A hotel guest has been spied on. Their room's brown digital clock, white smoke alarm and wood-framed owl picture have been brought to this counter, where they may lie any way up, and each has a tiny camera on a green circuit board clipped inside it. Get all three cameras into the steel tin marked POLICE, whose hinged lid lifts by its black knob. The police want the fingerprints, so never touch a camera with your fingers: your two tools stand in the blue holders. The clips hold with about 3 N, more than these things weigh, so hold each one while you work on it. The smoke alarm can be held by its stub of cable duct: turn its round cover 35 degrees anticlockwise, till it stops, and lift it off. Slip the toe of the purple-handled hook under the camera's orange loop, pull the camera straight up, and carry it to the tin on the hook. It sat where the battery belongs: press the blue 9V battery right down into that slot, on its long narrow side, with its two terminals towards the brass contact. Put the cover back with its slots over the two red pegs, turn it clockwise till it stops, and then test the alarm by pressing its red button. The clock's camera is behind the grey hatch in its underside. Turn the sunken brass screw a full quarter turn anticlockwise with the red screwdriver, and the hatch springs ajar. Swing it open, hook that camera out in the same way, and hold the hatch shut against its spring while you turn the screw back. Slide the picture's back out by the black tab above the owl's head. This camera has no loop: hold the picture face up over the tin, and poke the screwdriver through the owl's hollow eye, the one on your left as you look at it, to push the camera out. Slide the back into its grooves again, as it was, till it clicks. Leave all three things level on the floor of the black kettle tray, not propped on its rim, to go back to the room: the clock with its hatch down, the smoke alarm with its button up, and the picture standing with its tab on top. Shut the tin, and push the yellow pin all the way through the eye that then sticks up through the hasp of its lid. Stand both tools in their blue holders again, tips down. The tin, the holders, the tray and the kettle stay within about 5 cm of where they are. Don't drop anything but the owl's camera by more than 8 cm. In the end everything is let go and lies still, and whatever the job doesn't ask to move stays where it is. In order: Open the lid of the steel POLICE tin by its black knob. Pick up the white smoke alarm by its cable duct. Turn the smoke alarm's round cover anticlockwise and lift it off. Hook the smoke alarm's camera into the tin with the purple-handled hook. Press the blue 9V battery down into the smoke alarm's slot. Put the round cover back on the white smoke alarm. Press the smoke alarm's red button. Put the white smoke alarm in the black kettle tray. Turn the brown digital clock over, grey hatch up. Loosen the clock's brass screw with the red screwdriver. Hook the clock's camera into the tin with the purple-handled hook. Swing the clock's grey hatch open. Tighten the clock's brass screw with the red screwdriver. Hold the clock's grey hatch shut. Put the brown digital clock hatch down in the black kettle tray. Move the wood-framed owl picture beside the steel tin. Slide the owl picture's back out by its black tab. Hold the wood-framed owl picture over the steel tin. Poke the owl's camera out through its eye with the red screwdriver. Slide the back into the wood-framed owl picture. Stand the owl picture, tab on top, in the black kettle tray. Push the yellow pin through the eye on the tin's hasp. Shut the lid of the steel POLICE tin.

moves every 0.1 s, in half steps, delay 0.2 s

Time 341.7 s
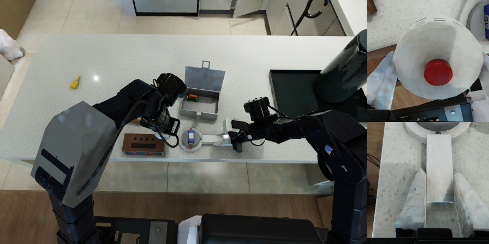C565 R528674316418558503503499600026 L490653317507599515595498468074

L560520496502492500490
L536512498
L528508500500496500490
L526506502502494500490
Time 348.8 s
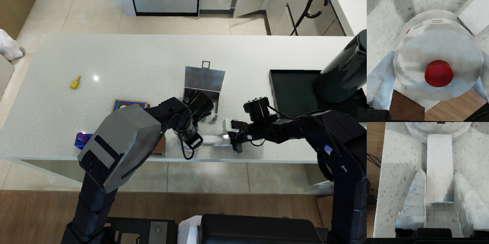C565 R528674315418558502502499600026 L508670316515598510563498422083

L502490502
L502492500
L502494502
L502472500
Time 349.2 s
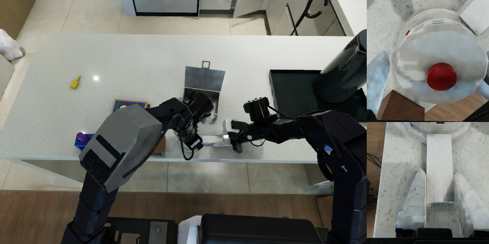C565 R528674315418558502502499600026 L507671316515598509563498423091

L502448498
L506442504502502498494
L508452505502502496494
L506474504500500498471
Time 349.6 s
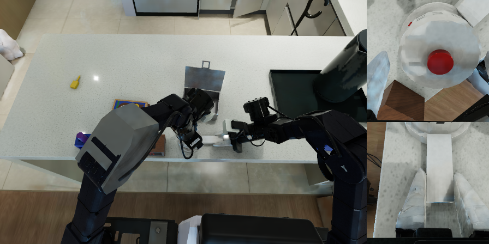C565 R528674315418558502502499600026 L507664316514599509564498423089

L504490504500500500474
L504496502500502500460
L502502502500500500460
L502504500500500500460
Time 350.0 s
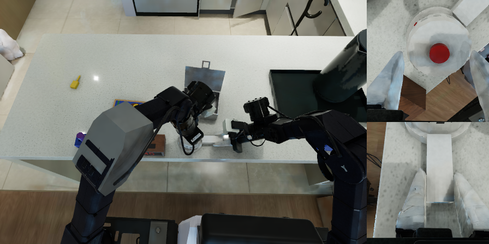C565 R528674315418558502502499600026 L507660316515598510564498423056

L502504500500500502476
L502502500500500502490
L502504498
hold
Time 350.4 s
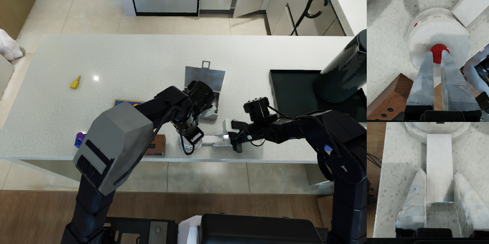C565 R528674315418558502502499600026 L507660317515598510564498423003

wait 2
L500506500
L498514502
L498512502
L496514500
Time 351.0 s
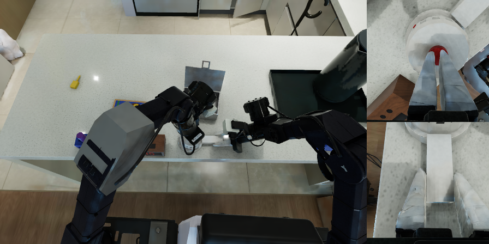C565 R528674315418558502502499600026 L508660317515598510564498423003

L496514500
L496512500
L496512500
L496516500
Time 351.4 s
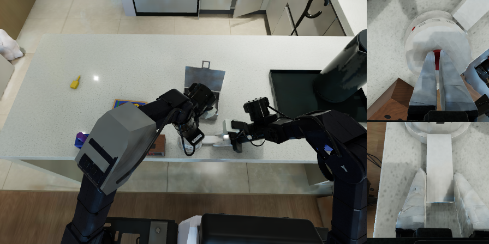C565 R528674315418558502502499600026 L508663317515598510564498423003

L496516500
L496514500
L496514498
L496514498
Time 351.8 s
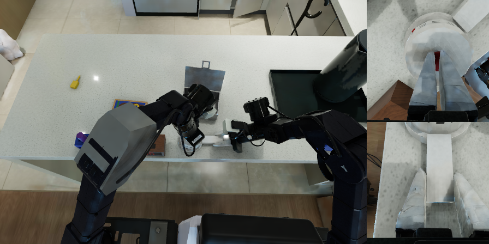C565 R528674315418558502502499600026 L508663317516598511564498423003

L494514498
L494514498
L496512498
L496512498
L496512498
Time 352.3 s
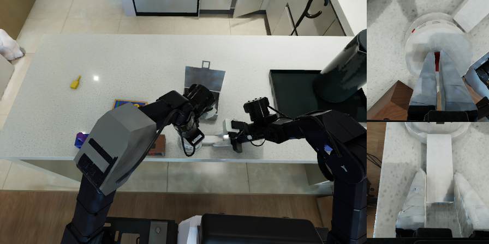C565 R528674315418558502502499600026 L508663317516598511563498423003

L496512498
L496512498
L496512498
L496512498
L496512498
L496512498
L496512498
R500500502500500500520 L498482496
R500500502500500500520 L498452496
R524480501500498500528 L472436498504494496500
R548450505504498502514 L448430503515488489500
R545442509504508502516 L426438501519482487500
R525440514506516502510 L422450499519480487500
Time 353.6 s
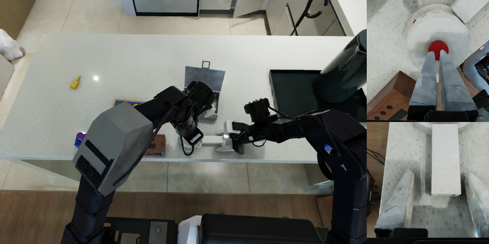C565 R533675313420560498501504600055 L504657315515598511565498424003

R510444507506514502505 L424462497515482489500
R498454504504516502509 L424464497515484489500
R486458507504518502509 L424462497517482489500
R476462503506518500505 L424462497517482489500
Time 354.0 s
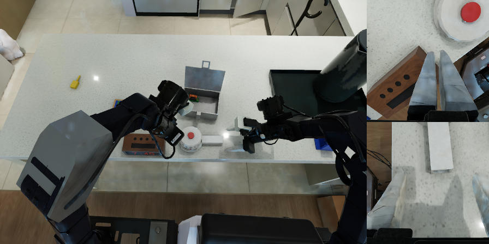C565 R537669314422562505511506599066 L491652315519596521573500431003

R472462502506518500506 L426462497519482489500
R470460500504518502506 L424462497519482489500
R472462502504520502500 L426462495517484489500
R472462502506520500511 L426462497517482489500
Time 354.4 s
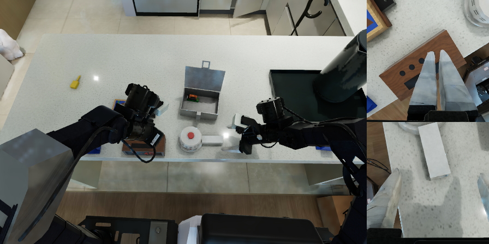C565 R535667314427566517529508595077 L475648314522591534581503441003

R472460500504520500510 L424464497519482489500
R470460500504518502505 L426464497519482491500
R470460502504518502511 L424464495517482491500
R470462500504520502511 L424464495517482491500
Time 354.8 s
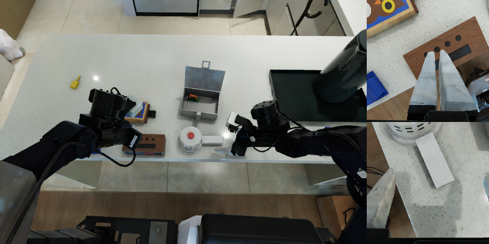C565 R532665314433570527545509589087 L461643313523587544587502450003

R470460500504518502506 L424464497519480491500
R468460500504518502500 L424464497519480491500
R468462502502520502500 L422466495519482491500
R466462500504518502500 L422466495518482493500
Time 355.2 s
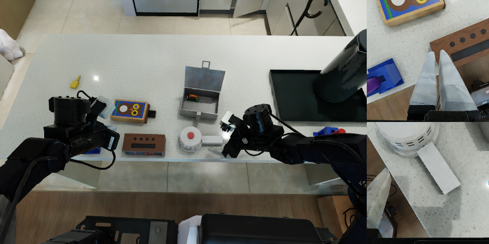C565 R529664314441573534558509581097 L450640312524581553591501458003

R464462500502524502500 L450474495512486497500
R462462500500528500500 L478482499508492500500
R458464499500528500500 L498486500
R456466499500530500500 L500486500
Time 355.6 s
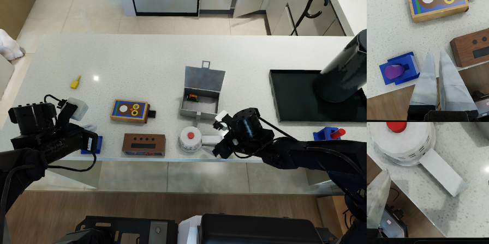C565 R525662313454577544575508566097 L438637311522576561594500467003

R456474497498530500500 L500486500
R456474497498530500500 L500486500
R456476499498530500500 L498488500
R454478497498530500500 L498492500
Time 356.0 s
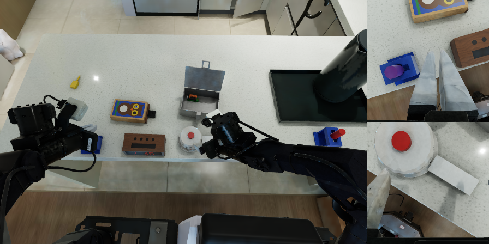C565 R521661313468581550588506547097 L438636311522576561594500467003

R454482497498530500500
R454482497498530500500
R466480500500516502500
R466480500500512504500
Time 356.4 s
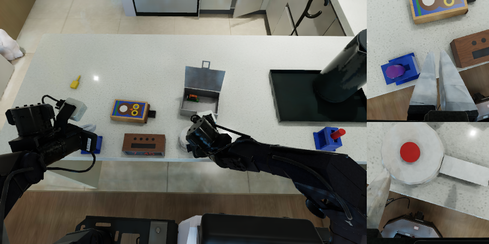C565 R516662312486584552597502523097 L438636311522575562594500467003

R472478500500520504500
R466480498500518504500
R472482498500508506500
R474480502500508506500
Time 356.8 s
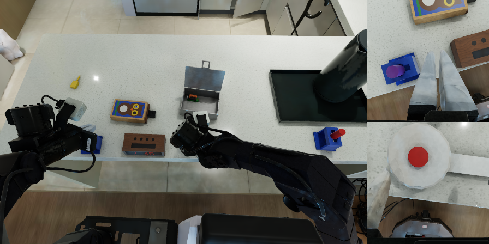C565 R512662312497586551600499508097 L438635311522575562594500467003

R474480502500514504500
R468482500500516504500
R470484498498514504500
R476480499500508506500
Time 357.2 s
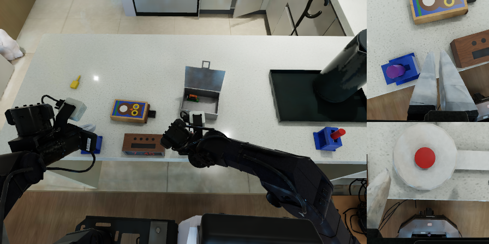C565 R510663311504587550600496498097 L438635311522575562594500467003

R482478501502502508500
R486478501505498510500
R486478501505498510500
R486476501503500510500
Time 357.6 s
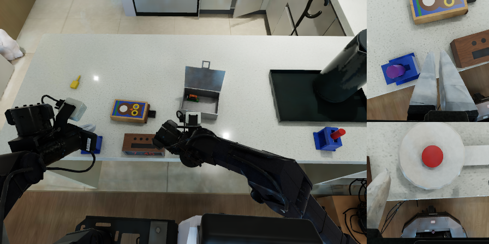C565 R509663311507587548600495494097 L438635311522575562594500467003

R486476501502500508500
R490482501502498506500
R496490498
R496494500
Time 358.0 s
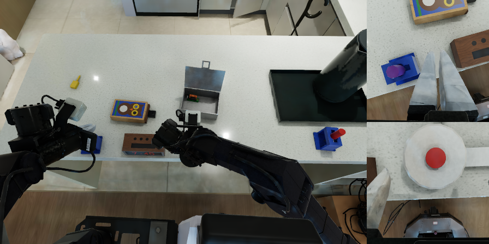C565 R508661312505587550600497494097 L438635311522575562594500467003

hold
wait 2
R502518508500498500500
R503532518500496500500
R507530516
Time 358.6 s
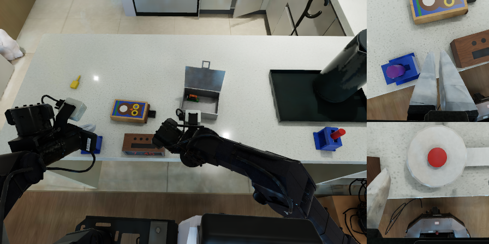C565 R507660312502586551600500495097 L438635311522575562594500467003

R509526519
R505522518500498500500
R505524516
R509518511
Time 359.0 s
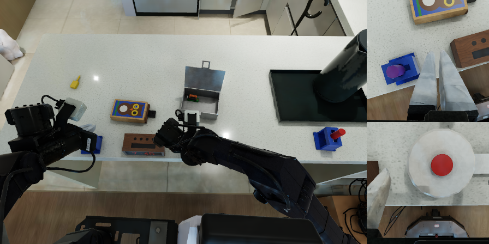C565 R507665314501586550600500498097 L438635311522575562594500467003

R507514512
R505514512
R505518514
R507518514
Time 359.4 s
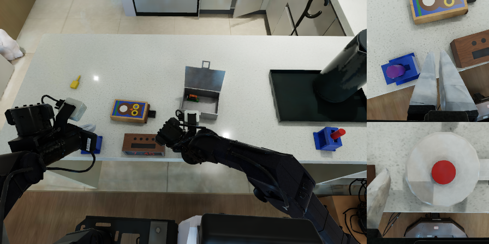C565 R507667315501586550600500498097 L438635311522575562594500467003

R507518512
R507510510500502498460
R506506506500502498460
R504504506500502500460
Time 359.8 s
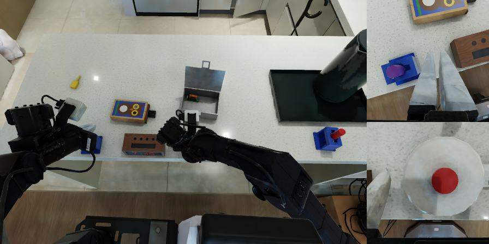C565 R507670317501586550600500498084 L438635311522575562594500467003

R504502506500502500460
R504502506500500500460
R504502506500500500460
R504502506
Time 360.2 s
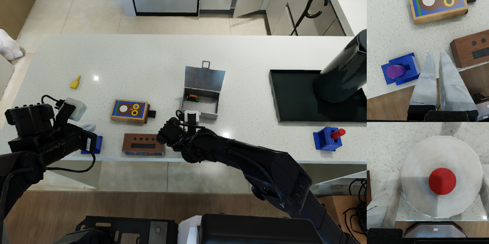C565 R507670317502586550600499498074 L438635311522575562594500467003

R504500504
hold
hold
hold
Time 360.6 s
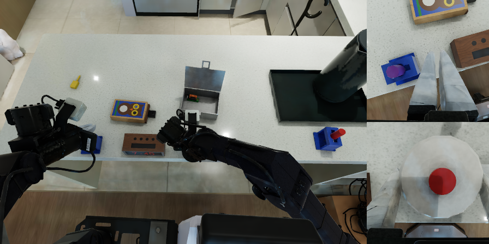C565 R507670318501586550600500498074 L438635311522575562594500467003

hold
R500470498 L512504499493510510515
R500440496 L526508498487520519515
R496446498 L524506503489518513508
R500436498504500506490 L522508503491514511516
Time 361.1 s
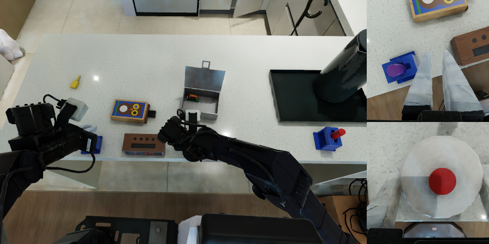C565 R509669317503587549600497498074 L439635310521578560593503463013

R511428489 L520510501489516515515
R517416487 L524510501487520517508
R521410491504500506490 L524510501487518517516
R527414490504502504490 L524508501489518517515
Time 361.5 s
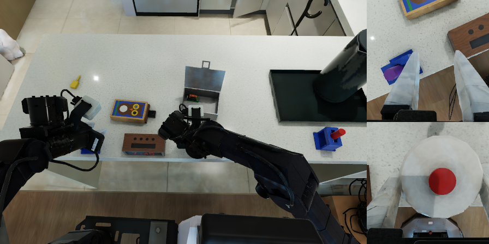C565 R512658315504588548600497498074 L443637310518584550587510452032

R533418490 L526508500489518517508
R520444497 L518506501493512510500
R532454506504502504490 L516506501493510508528
R551460513 L514508499491512511528
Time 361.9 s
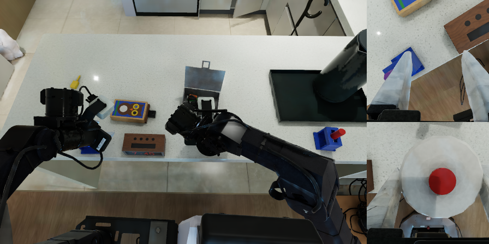C565 R517645313504587548600497498074 L447638310514589543581515443046

R567454516502504504490 L518508501491514511516
R569464522504506504490 L518510501491514513522
R568476526504504504490 L518510501491514513520
R570486526 L520510501491514513511
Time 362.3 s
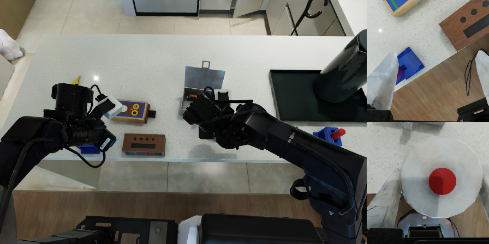C565 R527641316504587548600497496074 L449639310511592538576517437078

R545488517502504502490 L514506501493510508500
R543486517504506502490 L516508499493512510500
R549486521 L518512499491514515500
R570486530504504504490 L524514499487518517500
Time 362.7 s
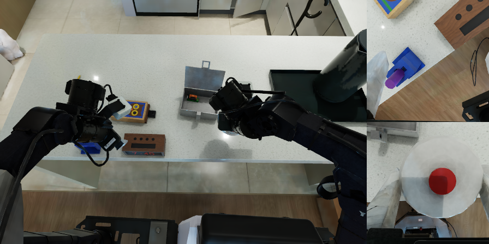C565 R539640320505587548600498494074 L451640310507594533570519431094

R547486519502504504490 L518510501491512511500
R543488519504504502490 L518510501493512510500
R550488523504502502490 L518514499491516515500
R570488530504506502490 L524518499487520517500
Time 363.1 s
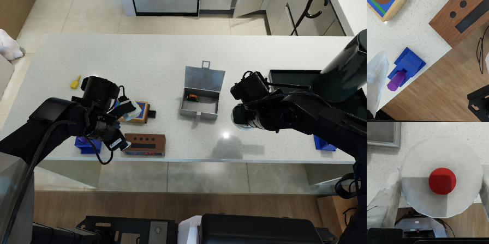C565 R549639324505588548600498492074 L454641310501596527562520424094

R547488519504506502490 L518514501491512511500
R543490517504504504490 L518512501491512511500
R549494521 L518514499491516515500
R574496527504506502490 L524520501489518517500
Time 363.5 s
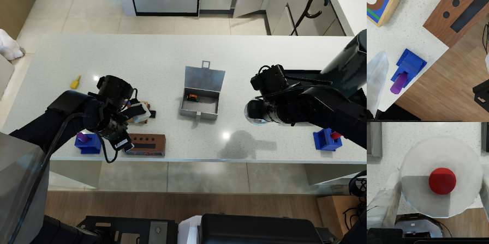C565 R560640328506588548600498490074 L457643310495598521553520418094

R547494519504506502490 L516516499491512511500
R543496515504504502490 L518516499491512511500
R549502519 L518516499491516515500
R572506526506504500490 L524522499489520519500
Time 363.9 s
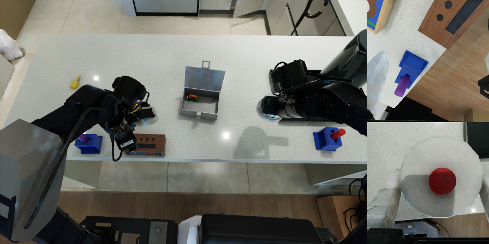C565 R570641331506588547599499490074 L459646310487598515543519412094

R547500517504506500490 L516518499491512513500
R541502513504504502490 L518518499491512511500
R549508517 L518518499491516515500
R571514522504504502490 L524524499487518517500
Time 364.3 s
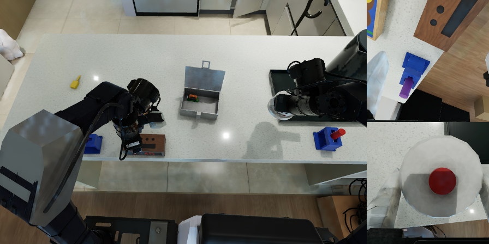C565 R581644334507588547599498487074 L462649310480597511534518408094

R547506513504506500490 L518518499491512511500
R541506513504504500490 L518518501493512512500
R547510519 L518518499491516517500
R569518522504504500490 L524526499487520517500
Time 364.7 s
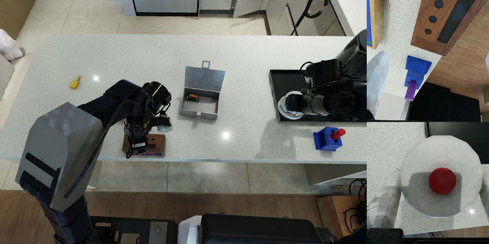C565 R591647337507588548599499487074 L465652310471596507524514404094

R547512515502506500490 L516520499491512511500
R541512515 L516518499493512510500
R547512519504502502490 L518518499491516515500
R570518524506506500490 L524526499487518519500
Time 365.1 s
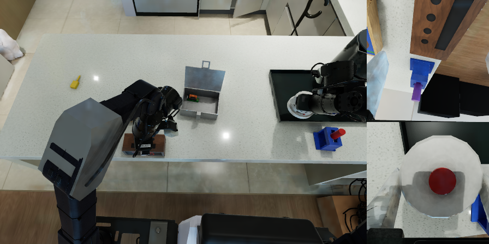C565 R601651339508588547599499485074 L468655310465593504515510402094

R547512515 L518520499491512513500
R543512515 L518520499493514510500
R549512519 L518518499491516515500
R565516522504504500490 L522522497489518517500
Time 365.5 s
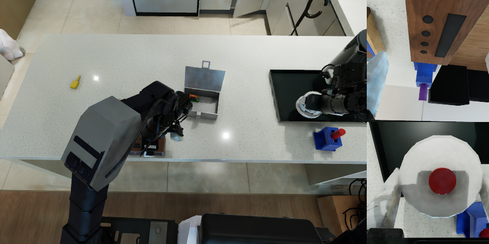C565 R612656342508587548599499484074 L471658310456590502505505400094

R547508517 L518522497491512513500
R533502518 L510510499496506506500
R529498520 L504504500
R531500520504502500490
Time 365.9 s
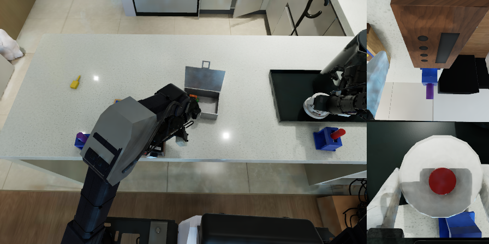C565 R622660343509588547598500482074 L473661309449586501497499400094

R529500516
R519498513
R515496511
R513494511
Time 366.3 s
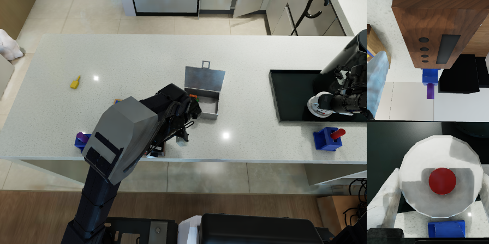C565 R627662345509588547598500481074 L473661310449586501497499400094

R515492513
R515494511506502498490
R513494511
R507494510
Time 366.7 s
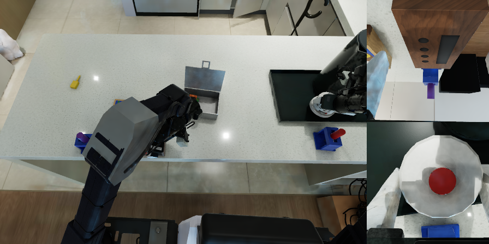C565 R630663346509588547598500481074 L474661309449586501496499400094

R502492508
R501488510
R501488510
R499488510
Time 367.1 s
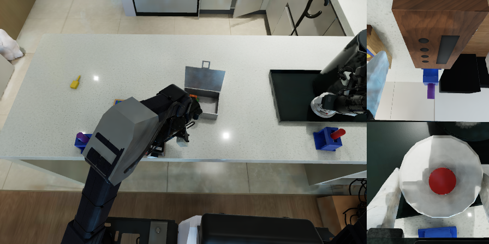C565 R631664346510588547598500480074 L474661309449586501496499400094

R498488508
R498490506
R498492504
R498492504
R498494502
